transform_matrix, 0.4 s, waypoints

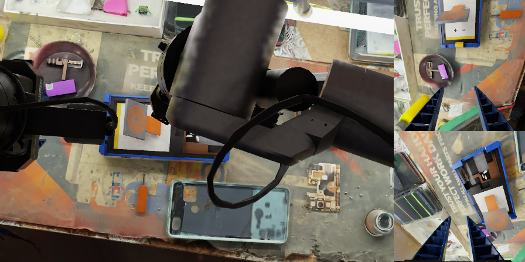R 410 44 99, 24 19 -95, -91 38 -15, 27. L 329 206 99, 21 -8 -98, -98 -8 -20, 51. Camera 206 -12 789, 19 3 -98, 14 -99 0
right matrix: -0.334 -0.911 0.241 0.410 -0.904 0.382 0.193 0.044 -0.268 -0.154 -0.951 0.099; gripper: 0.027
left matrix: 0.059 -0.977 0.205 0.329 -0.994 -0.078 -0.083 0.206 0.097 -0.199 -0.975 0.099; gripper: 0.051

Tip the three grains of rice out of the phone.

right matrix: -0.756 -0.616 0.222 0.405 -0.607 0.787 0.114 -0.085 -0.245 -0.049 -0.968 0.086
left matrix: 0.077 -0.994 0.073 0.347 -0.984 -0.088 -0.158 0.100 0.163 -0.059 -0.985 0.068; gripper: 0.087
